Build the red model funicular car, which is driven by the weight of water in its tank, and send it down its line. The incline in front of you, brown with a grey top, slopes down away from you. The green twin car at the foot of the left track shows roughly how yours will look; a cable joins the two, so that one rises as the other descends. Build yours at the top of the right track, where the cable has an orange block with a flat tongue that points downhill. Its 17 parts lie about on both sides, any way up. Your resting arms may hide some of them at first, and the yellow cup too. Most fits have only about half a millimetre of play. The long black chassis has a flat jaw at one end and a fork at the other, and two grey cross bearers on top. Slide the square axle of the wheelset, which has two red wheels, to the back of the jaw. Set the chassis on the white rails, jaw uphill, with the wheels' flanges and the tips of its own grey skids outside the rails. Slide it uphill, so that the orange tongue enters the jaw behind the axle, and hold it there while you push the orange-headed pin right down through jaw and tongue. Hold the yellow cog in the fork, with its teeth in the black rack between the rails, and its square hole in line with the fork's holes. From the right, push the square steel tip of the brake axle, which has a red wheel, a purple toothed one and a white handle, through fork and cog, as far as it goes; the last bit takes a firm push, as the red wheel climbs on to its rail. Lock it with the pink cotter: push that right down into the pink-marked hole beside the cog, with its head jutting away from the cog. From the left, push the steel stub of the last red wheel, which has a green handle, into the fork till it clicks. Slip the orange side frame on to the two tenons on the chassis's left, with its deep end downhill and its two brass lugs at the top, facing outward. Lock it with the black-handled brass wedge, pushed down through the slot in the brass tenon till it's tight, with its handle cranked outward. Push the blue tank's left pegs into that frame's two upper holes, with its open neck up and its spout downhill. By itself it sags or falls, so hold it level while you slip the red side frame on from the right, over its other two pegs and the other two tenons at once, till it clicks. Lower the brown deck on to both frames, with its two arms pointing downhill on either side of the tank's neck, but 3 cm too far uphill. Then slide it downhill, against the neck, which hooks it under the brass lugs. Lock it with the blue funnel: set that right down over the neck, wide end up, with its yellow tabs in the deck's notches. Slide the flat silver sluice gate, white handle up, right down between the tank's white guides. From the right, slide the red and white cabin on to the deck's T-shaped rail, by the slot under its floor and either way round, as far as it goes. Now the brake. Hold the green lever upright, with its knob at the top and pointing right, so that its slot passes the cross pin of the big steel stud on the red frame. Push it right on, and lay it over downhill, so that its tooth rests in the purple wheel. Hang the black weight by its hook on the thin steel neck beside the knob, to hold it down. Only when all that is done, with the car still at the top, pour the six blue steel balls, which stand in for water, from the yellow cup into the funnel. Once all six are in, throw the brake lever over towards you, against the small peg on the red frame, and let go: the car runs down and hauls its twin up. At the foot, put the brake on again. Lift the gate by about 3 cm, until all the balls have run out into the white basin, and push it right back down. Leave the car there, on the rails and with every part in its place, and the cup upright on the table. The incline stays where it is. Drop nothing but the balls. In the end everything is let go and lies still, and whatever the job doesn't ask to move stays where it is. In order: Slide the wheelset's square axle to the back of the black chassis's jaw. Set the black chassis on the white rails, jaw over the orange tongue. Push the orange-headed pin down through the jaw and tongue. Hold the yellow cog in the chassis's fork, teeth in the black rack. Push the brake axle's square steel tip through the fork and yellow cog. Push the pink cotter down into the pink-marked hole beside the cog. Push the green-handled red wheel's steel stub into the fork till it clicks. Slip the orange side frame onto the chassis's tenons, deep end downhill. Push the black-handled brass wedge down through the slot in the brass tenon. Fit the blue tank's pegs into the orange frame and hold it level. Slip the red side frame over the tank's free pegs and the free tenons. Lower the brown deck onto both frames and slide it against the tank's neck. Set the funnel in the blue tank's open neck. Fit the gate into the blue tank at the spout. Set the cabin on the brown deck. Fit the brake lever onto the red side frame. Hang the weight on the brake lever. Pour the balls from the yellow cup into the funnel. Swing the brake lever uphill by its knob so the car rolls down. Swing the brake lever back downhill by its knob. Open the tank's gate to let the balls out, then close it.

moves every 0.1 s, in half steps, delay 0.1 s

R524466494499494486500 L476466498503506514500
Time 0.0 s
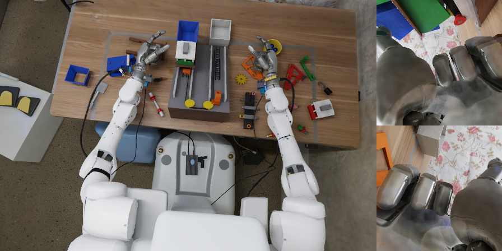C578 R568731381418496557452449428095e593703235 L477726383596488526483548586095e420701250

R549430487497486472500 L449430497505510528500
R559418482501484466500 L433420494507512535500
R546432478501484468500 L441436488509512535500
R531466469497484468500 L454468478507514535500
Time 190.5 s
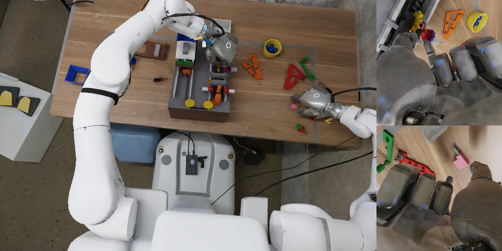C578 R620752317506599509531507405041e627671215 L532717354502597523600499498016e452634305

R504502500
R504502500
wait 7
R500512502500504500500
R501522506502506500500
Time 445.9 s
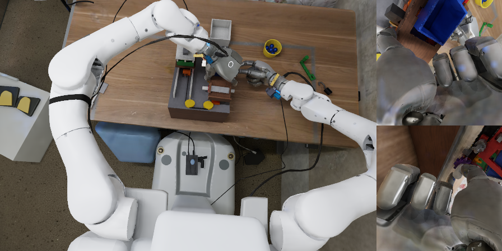C578 R549731353403525499481428434013e624648254 L529705334500595532599505484079e431632302

L498502516
L498502516
L498502516
L496502516
L496502516
L498502516
L498502516
L496502516
L493500515
L491500515502494502490
L491500515502494500490
L492500517504494500490
L494500517504494500490
L496500516
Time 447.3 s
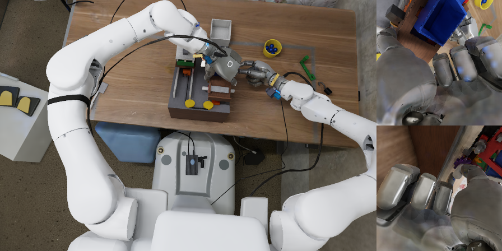C578 R549731352403525499482428434013e624648254 L528705334500595532599505486079e430632302

L494500517502498500490
L496500516
L498500516
L497500514504498504490
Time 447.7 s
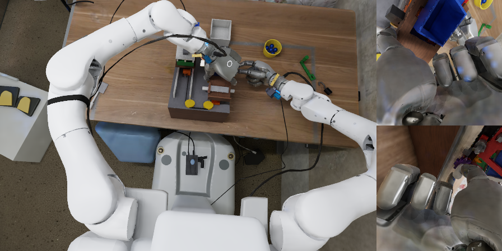C578 R549731352403525499482428434013e624648254 L528705334501595531599504486079e430632302

L495500515504496504490
L495500515
L495500515
L493500515
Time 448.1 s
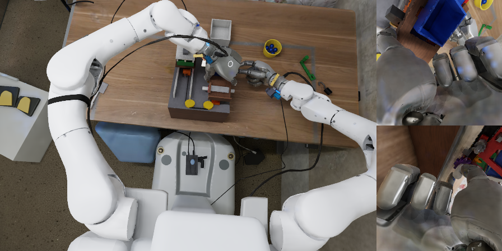C578 R549731352403525499482428434013e624648254 L529705334500595532599505486079e431632302

L493500515
L493500515
L495500515
L495500515
L495500513
L495500513
L495500515
L495500515
L495500513
L495500513
L495500513
L495500513
L495500511502500500490
L496500504500500502490
L498500500
L500500496498502502490
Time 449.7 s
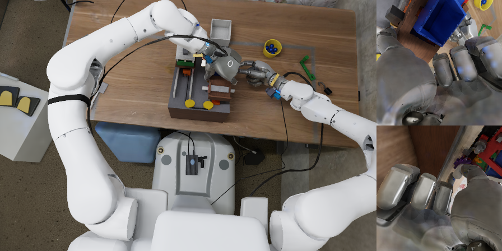C578 R549731353403525499482428434013e624648254 L528705334499595532599505486079e431631302

L500500498500502502519
L500500498500502502519
L500500498500502500517
L507494491
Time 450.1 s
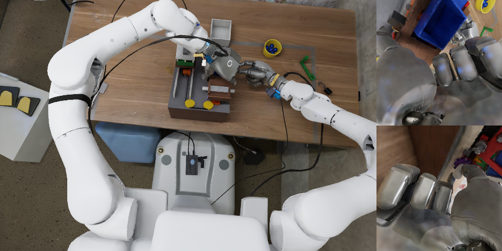C578 R549731352403525499482428434013e624648254 L527706335497594533599508486092e431631302

L509492489
L509494489
L509494491
L509494491
L509494489
L509494489
L509492489
L508492483
L506492477
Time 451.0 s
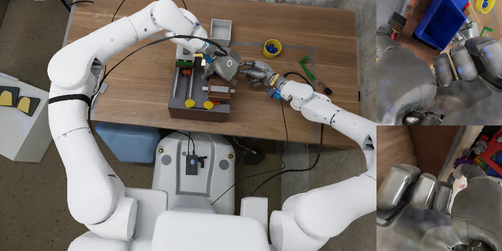C578 R549731352403525499482428434013e624648254 L527706335497594533599507486092e431631302

L508492475
L506494477
L506494481
L507494487
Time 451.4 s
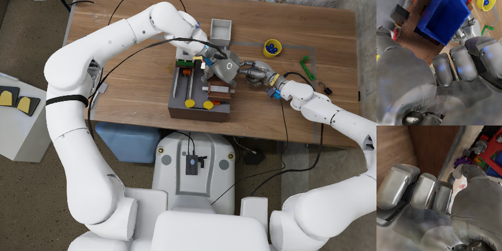C578 R549731352403525499482428434013e624648254 L527706333498594533599507486092e429631302

L509494489
L509494489
L509494489
L509494489
L509494491
L507496493
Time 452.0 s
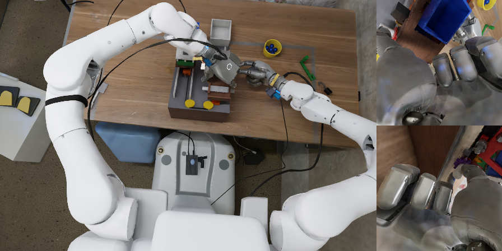C578 R549731352403525499482428434013e624648254 L527706332498595532599507486092e429631302

L506496495
L504496496
L504498496
L504498496
L504498496
L504496496
L504496496
L504498496
L504498496
L504498498
L504498498
L504498498
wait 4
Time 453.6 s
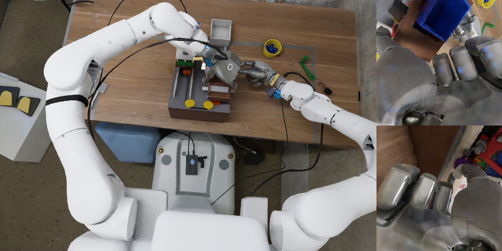C578 R549731352403525499482428434013e624648254 L528705332499595532599506485092e429631302

hold
L500500498500500500460
L500500500500500500460
L498500500500500502460
L498500500500500502460
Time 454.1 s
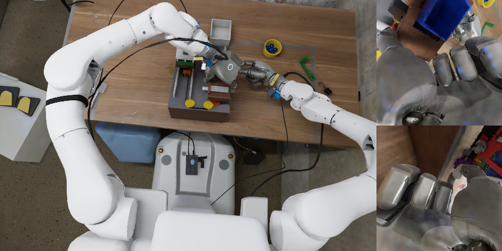C578 R549731352403525499482428434013e624648254 L528705331499595532599506485079e429631302

L500500500500500500460
hold
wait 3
L498500504500500502490
L497500506500500504490
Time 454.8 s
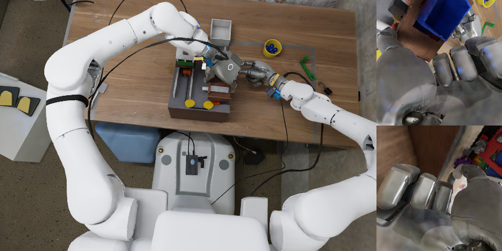C578 R549731352403525499482428434013e624648254 L528705331499595531599506485079e430631302

L497498510
L497498512502498504490
L497498512
L497498514502500500490
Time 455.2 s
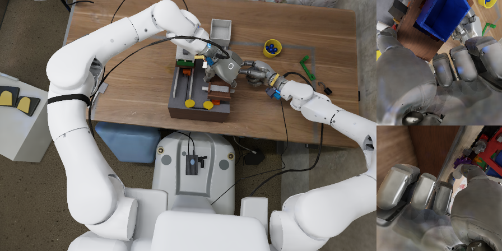C578 R549731352403525499482428434013e624648254 L528705332497595531599508485079e431631302

L499500514502498500490
L501500514
L501500512
L499498512
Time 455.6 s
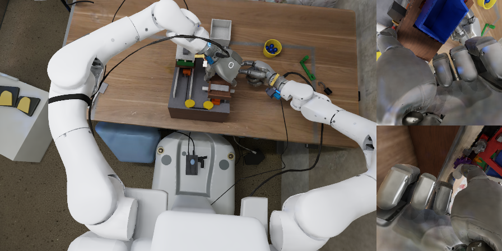C578 R549731353403525499482428434013e624648254 L528705333497595531599507485079e432631302

L497498510
L495498511
L497498510
L497500510e504488502
